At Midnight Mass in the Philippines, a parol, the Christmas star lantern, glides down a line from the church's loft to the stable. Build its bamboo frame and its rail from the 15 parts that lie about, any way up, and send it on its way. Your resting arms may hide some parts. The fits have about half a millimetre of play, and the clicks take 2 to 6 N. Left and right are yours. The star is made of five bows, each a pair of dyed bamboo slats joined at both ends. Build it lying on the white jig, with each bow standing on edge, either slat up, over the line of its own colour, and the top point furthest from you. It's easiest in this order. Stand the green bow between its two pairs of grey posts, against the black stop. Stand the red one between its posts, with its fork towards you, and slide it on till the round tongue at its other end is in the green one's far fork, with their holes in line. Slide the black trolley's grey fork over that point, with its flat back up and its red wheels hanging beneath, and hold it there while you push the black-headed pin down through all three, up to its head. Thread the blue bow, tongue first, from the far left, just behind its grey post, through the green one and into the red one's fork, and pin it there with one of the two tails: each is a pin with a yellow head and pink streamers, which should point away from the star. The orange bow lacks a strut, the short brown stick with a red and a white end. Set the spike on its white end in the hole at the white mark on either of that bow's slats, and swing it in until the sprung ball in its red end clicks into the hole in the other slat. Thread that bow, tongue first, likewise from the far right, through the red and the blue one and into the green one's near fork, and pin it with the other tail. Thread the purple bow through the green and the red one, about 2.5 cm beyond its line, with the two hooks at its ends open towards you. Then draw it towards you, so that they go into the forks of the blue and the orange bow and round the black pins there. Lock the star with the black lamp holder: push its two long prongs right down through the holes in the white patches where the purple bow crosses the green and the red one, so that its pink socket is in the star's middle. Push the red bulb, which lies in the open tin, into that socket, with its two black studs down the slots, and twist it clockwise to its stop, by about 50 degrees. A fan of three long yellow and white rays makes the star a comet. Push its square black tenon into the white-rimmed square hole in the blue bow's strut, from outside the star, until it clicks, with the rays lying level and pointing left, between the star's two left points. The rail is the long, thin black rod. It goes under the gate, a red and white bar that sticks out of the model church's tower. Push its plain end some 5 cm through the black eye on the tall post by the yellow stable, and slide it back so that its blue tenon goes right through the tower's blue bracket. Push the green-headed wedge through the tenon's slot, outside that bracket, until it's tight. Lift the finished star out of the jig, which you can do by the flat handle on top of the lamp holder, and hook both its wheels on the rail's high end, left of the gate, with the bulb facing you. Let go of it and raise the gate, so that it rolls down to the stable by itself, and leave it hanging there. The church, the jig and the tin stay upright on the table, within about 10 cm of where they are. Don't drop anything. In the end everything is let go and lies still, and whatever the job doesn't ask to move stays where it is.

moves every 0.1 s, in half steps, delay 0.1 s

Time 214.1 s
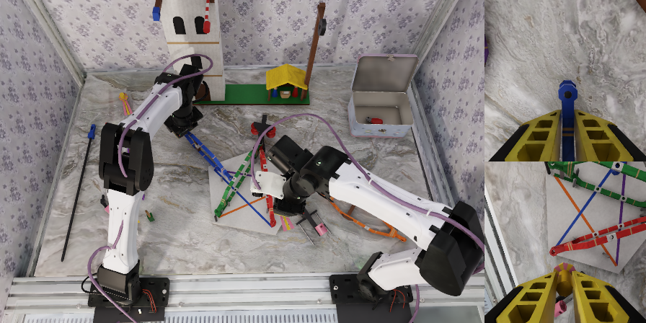C561 R516707331473596507519498598014 L448728400487598513574501567010

R481510474501482513490
R481512474498482513490
R484506477498484513490
R485500481498486513490
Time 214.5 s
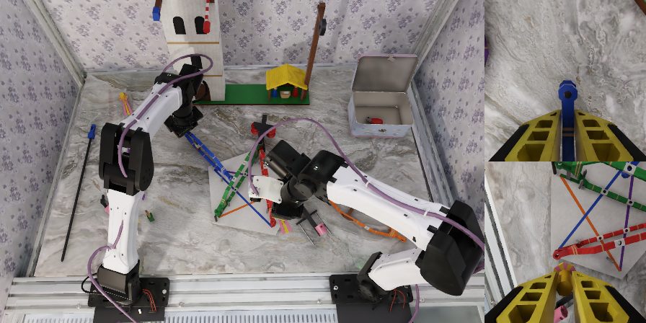C561 R515709330472596506516498599014 L448728400487598513574501567010

R488498481500488511490
R489500483500488511490
R491500481498490510490
R491500481498490510490
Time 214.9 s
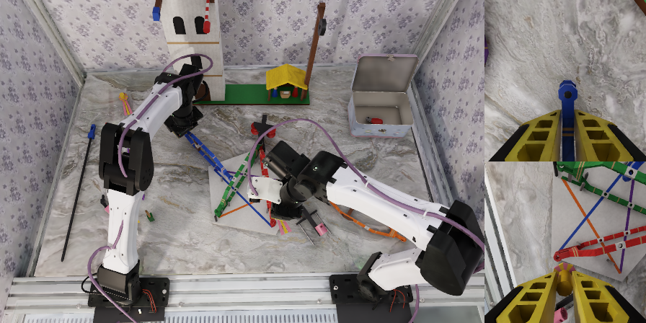C561 R514710330471596506515498599014 L448728400487598513574501567010

R491496484498490510490
R492490491501494510490
R494492497501496507490
R499496499
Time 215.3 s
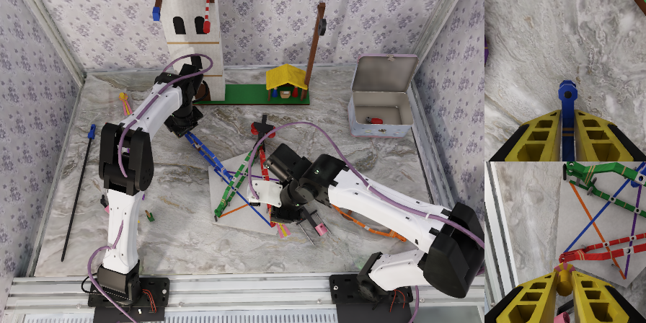C561 R513709328467594504511499599014 L448728400487598513574501567010

hold
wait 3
L509502489
L518502478
L527502467
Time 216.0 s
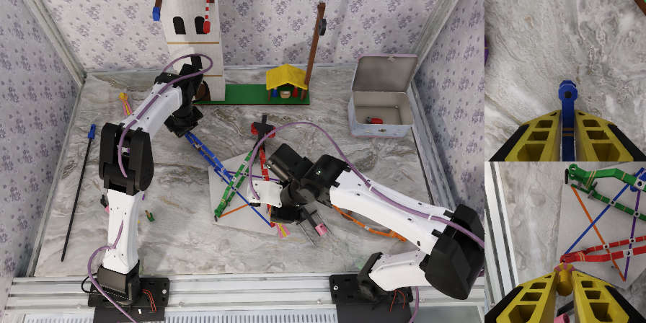C561 R513709327466594504510499599014 L448728400487598513574501567010

L534504460
L533504462
L527506467
L521508473
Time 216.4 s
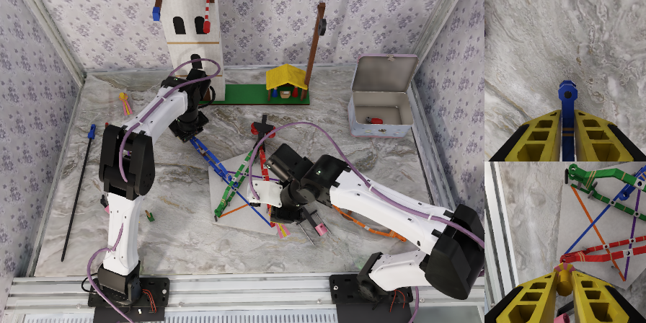C561 R513709327466594504510499599014 L453727394487598512575502566010

L512508481
L512508484
L511506482
L512506481
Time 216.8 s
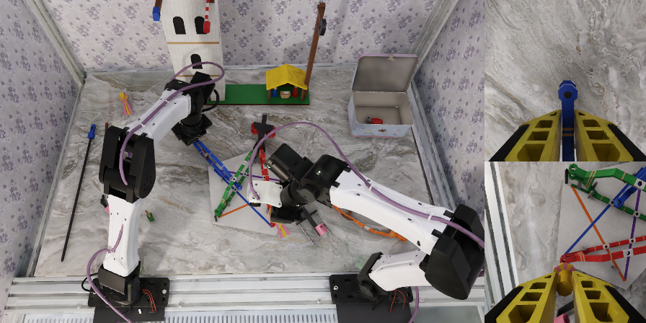C561 R513709327466594504510499599014 L455727392487598512575501567010

L514506477
L514506479
L506508483
L503508489
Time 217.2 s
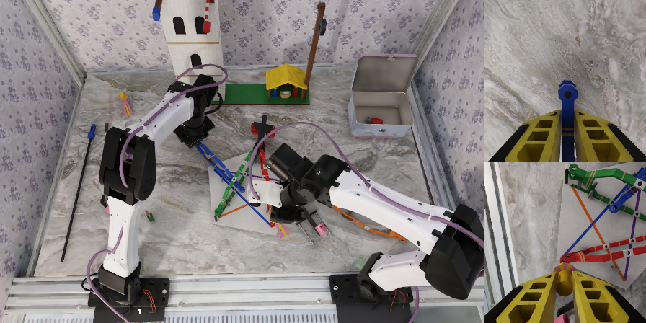C561 R513709327466594504510499599014 L457727391487598513575501566010

L499508490
L499506490
L499508490
L499508490
L499506493
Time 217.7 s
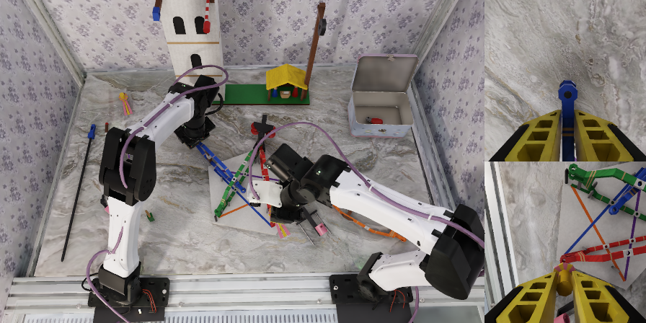C561 R513709327466594504510499599014 L457728390487598513574501567010

hold
hold
hold
hold
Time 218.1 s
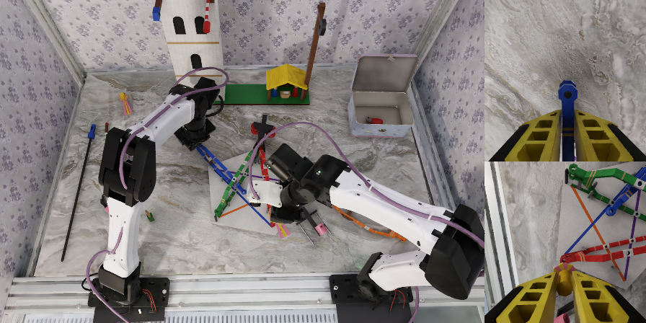C561 R513709327466594504510499599014 L457728389487598512574501567010

hold
hold
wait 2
L505502493
L509504486
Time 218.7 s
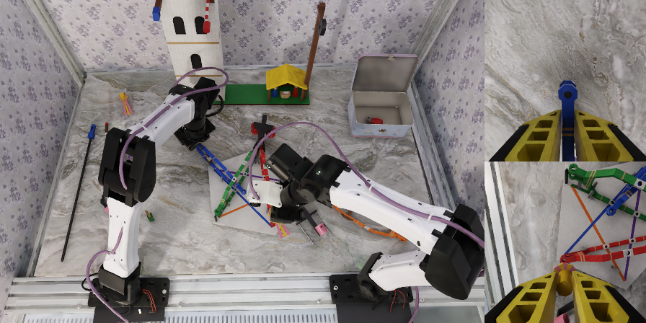C561 R513709327466594504510499599014 L457728389487598513574501567010

L515506481
L518506481503498500491
L518504484
L515502486
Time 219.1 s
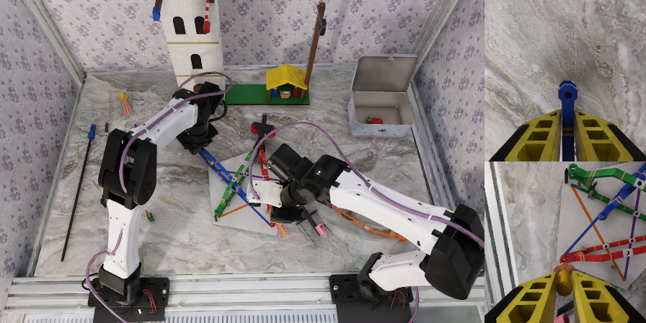C561 R513709328467594504510499599014 L459729386486598513574502567010

L513500491
L513500491
L513500488
L513500488
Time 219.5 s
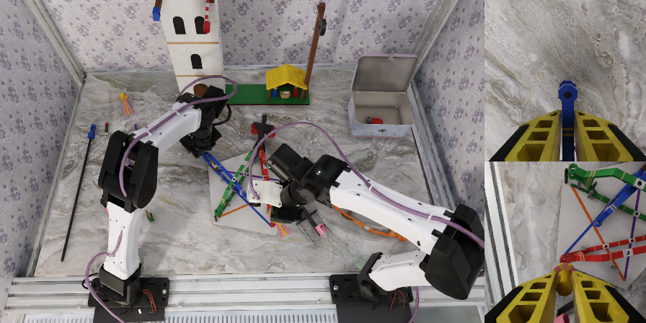C561 R513709328467594504510499599014 L462729384486598514574501567010

L513502485
L516504482
L518506481
L521508478
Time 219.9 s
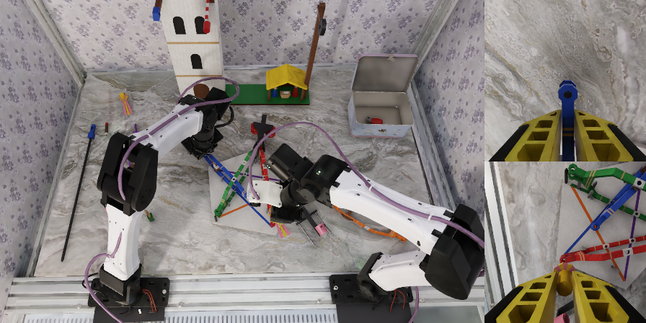C561 R513709328467594504510499599014 L463728382486598516573500568010

L524512476
L524512473
L522512471
L521510473
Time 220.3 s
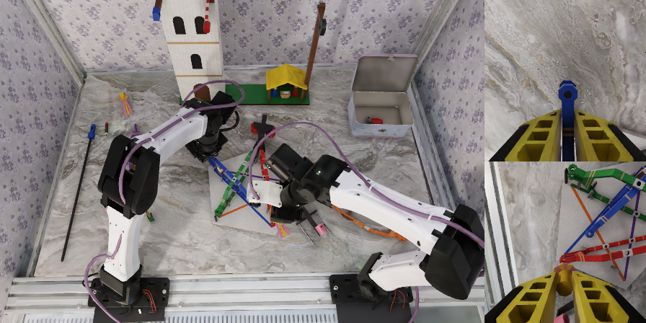C561 R513709328467594504510499599014 L466728379486598516574500567010

L514510479
L512508481
L511508482
L512508481
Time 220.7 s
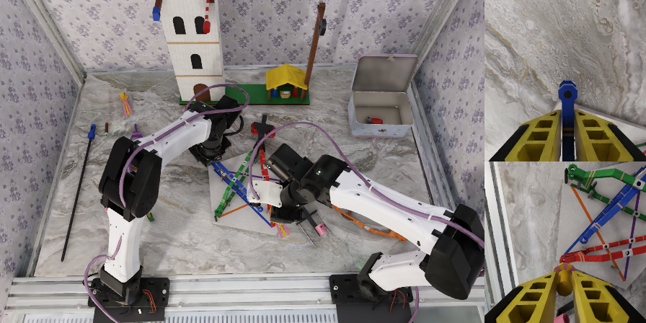C561 R513709328467594504510499599014 L468728376486598516574500568010

L514508479
L514508479
L512506481
L511506485
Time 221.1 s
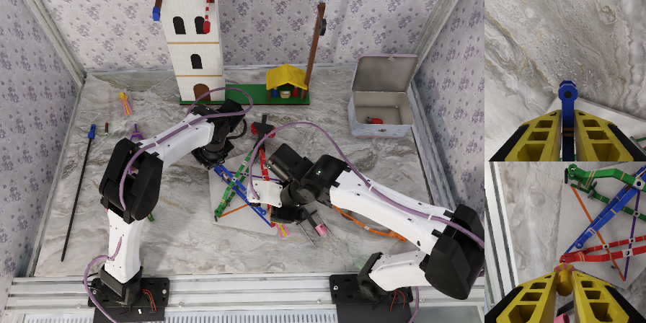C561 R513709328467594504510499599014 L471728374486598516574500568010

L505506490
L502506493
L500506494
L500506494
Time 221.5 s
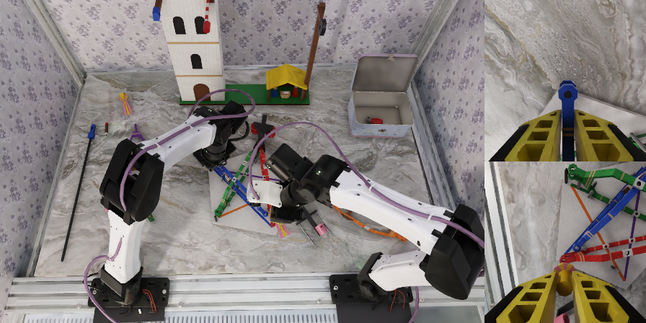C561 R513709328467594504510499599014 L471728373486598516573499568010

L500506494
L500506494
L499506496
L500506494
L499506496
L499506496
L499506496
L500506494
L499506496
L502506493496502498491
L502506490493502498491
L503506489493502498491
L503504489493504498491
L500504489493504501491
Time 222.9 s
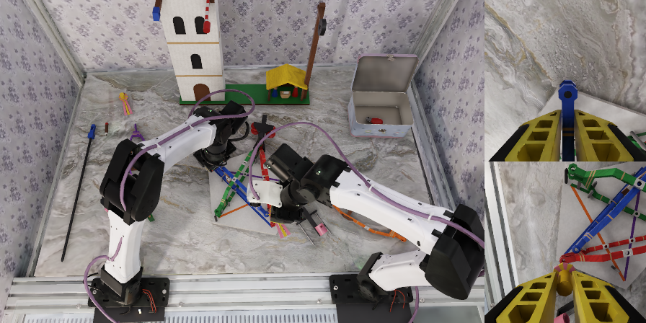C561 R513709328467594504510499599014 L472729373488598514573499568010

L499504490494504503491
L498504491494502503491
L498504491
L498504491
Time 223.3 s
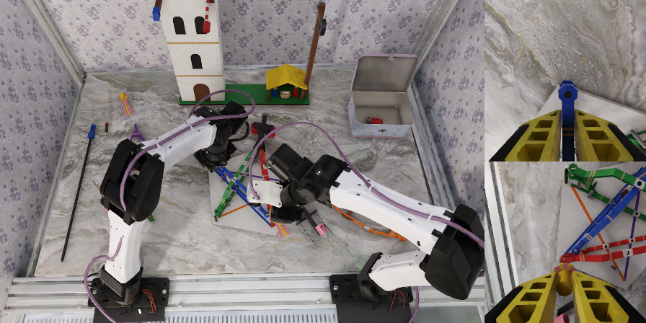C561 R513709328467594504510499599014 L472729372488598514573500568010

L497504494
L500504497
hold
hold
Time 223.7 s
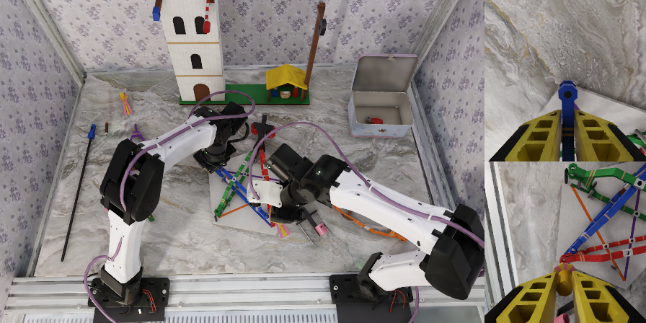C561 R513709328467594504510499599014 L472729371487598512573501568010

hold
hold
hold
hold
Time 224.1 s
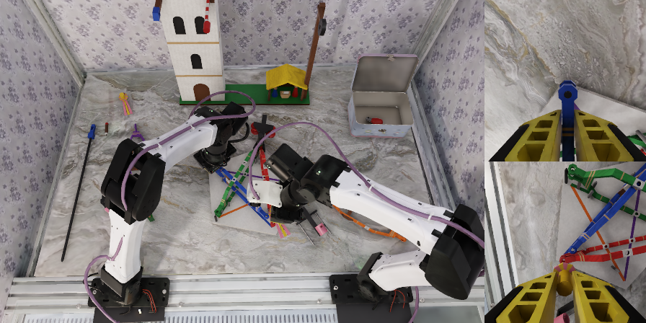C561 R513709328467594504510499599014 L472729371487598511573502568010

hold
L501500501504502499491
L503500500508502500491
L503500500508502500491
L503500500507502499491
L501500499506502500491
L501500499506502500491
L503500500506502500491
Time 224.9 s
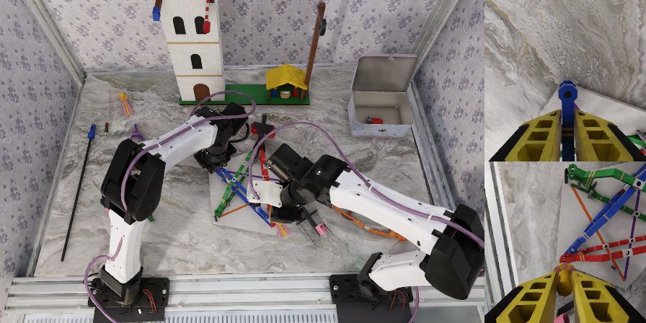C561 R513709328467594504510499599014 L472729371487598513574501567010

hold
hold
hold
hold
